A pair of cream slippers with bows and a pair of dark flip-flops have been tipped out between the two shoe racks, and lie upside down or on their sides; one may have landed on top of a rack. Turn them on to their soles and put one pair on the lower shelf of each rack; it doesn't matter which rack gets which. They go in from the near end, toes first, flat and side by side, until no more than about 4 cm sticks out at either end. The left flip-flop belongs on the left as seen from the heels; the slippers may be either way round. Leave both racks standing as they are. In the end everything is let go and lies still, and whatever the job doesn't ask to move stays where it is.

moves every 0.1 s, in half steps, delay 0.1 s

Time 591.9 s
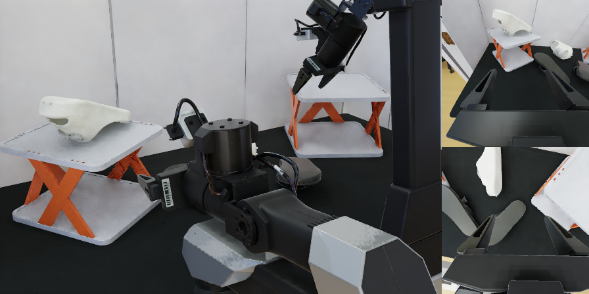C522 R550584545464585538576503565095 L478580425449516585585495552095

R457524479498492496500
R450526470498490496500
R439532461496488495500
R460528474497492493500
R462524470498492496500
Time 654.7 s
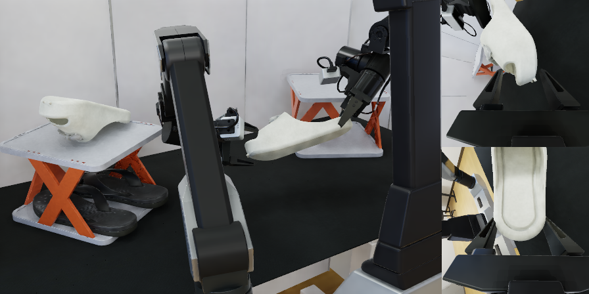C522 R562597510441567454503559581080 L518604503589533532493578438071

hold
L481492493
L462486486
R503502499503504499490 L441476479500496500500
R505504499505510499490 L433470476502492501500
R505502499505510499490 L437470477502490501500
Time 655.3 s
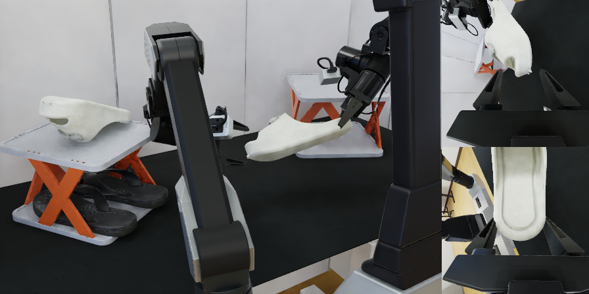C522 R562598510441568457505557582080 L511602500588534532492579439071

R507500497508512498490 L439468473505488503500
R508502498508518498490 L441468467506484506500
R509500496510520499490 L437466460508480507500
R507500497507510500490 L461476472505488503500
R505500496507510500490 L463474473509486505500
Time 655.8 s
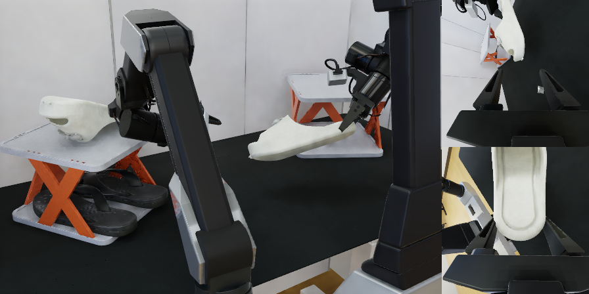C522 R565599510438572469519551584080 L497595493583536544496581442071

R507504500511518497490 L456472464508480507500
R511502497513522498490 L442466456511476509500
R508498495509512501490 L461472472509484508500
R508500495509512501490 L464474471508484507500
R507502500510520499490 L456472464509480508500
